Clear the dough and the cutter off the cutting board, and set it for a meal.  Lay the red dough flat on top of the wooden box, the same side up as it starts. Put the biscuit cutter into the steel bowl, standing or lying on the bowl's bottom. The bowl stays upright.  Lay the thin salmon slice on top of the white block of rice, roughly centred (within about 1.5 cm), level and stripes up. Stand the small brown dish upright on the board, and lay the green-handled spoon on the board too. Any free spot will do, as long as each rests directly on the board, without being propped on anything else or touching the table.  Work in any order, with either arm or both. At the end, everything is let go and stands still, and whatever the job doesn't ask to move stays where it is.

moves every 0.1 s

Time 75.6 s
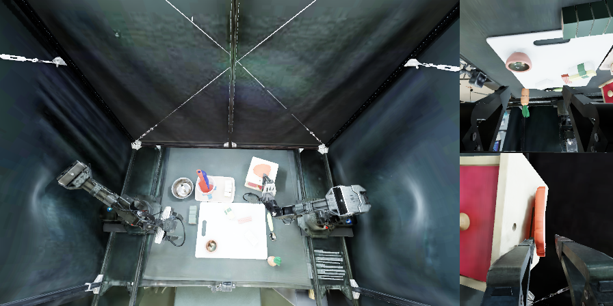C563 R547744340486535592493406535027 L448743274570570487518499598062

R501504467491499496524
R495505467487499496513
R489507466483499495500
R484508466480499494500
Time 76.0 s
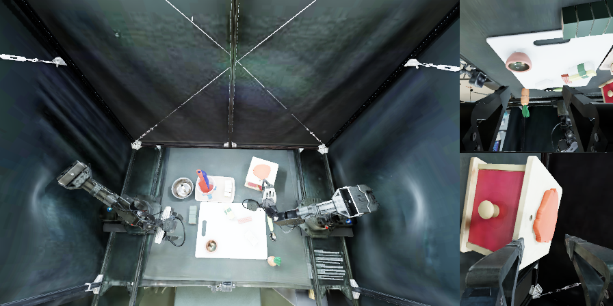C563 R545743329487551585489414549045 L448743274570570487518499598062

R482509466479499495500
R481510465478499495500
R480510465478499495500
R480511465478499495500
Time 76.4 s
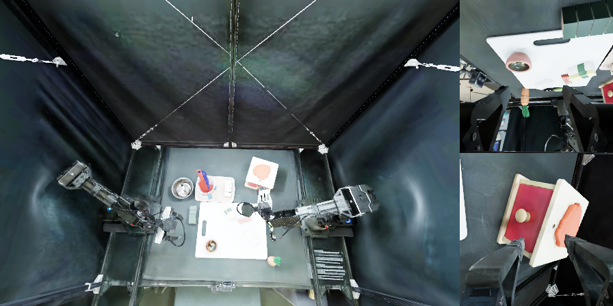C563 R538744318489571569484430570045 L448743274570570487518499598062

R481514465478499494500
R481519466478499494500
R481521468478499494500
R482524469478499493500
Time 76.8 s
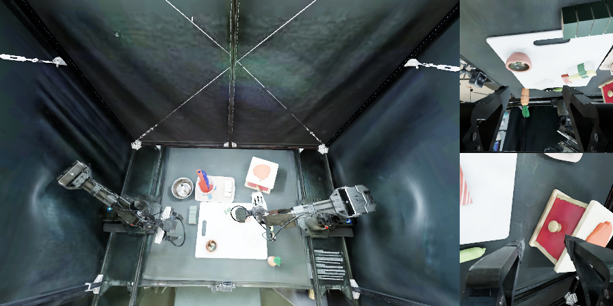C563 R532746306492587548480452585045 L448743274570570487518499598062

R482526470478499493500
R483528470478500494500
R484528472479500495500
R489523480485500496500
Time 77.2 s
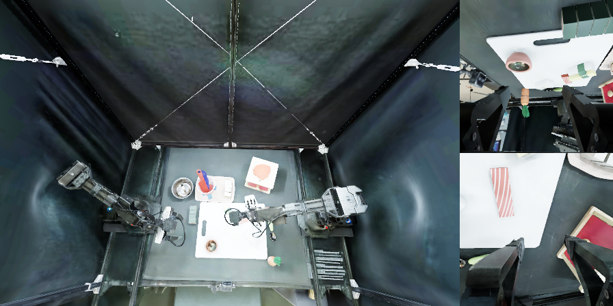C563 R527752298496597525477474594045 L448743274570570487518499598062

R491522483487500496500
R491522485488500496500
R492521486489500496500
R493519487491500496500
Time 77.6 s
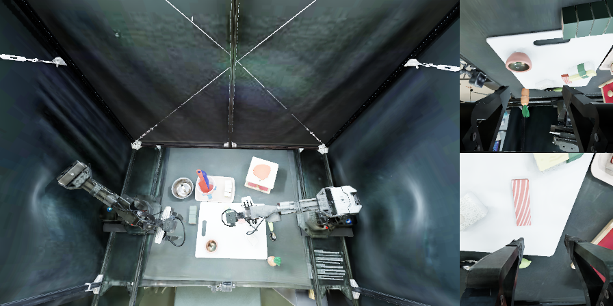C563 R525756294498599514476486596045 L448743274570570487518499598062

R495516490493500496500
R495516491494500497500
R496516492494500497500
R496515492494500497500
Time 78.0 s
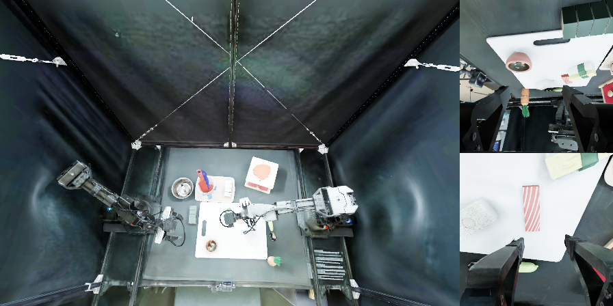C563 R523758291500600506475494597045 L448743274570570487518499598062

R495515492494500497500
R496515492494500497500
R498513494496500497500
R499511497498500498500
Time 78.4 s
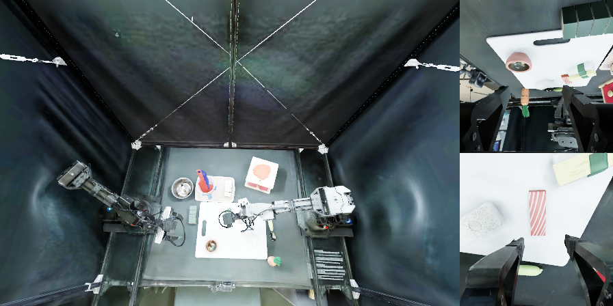C563 R522759289501600502475498597045 L448743274570570487518499598062

R499511497
R500511497
R500511497
R500511497
R500511497
R500511497
R500511497
R500511498
R500508498
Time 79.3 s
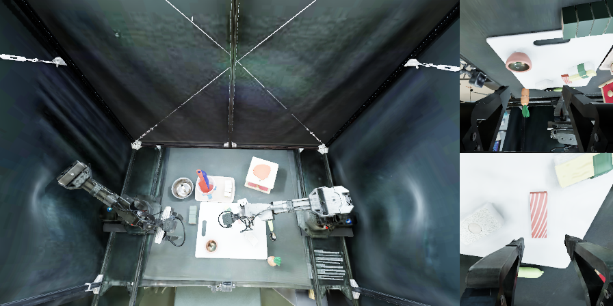C563 R522761289502600501475499597045 L448743274570570487518499598062

R500504498
R500503499
R500503499
R500503499
R501503499
R500503499
R500503499
R500502499
R500502499
R500502499
R500502499
R500502499
hold
R501514499
R502525499
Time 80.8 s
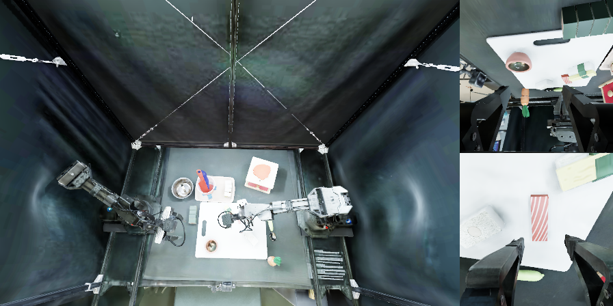C563 R521763289502600501475499597045 L448743274570570487518499598062

R506533499
R508534498
R509533498
R509533499
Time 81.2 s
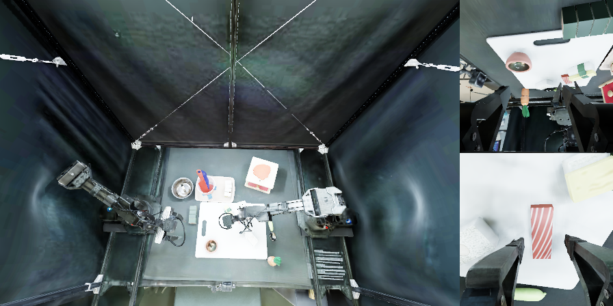C563 R522774289501600501475499597045 L448743274570570487518499598062

R508522499500500498460
R506512499500500498460
R507508497499500498469
R508508496499500497477
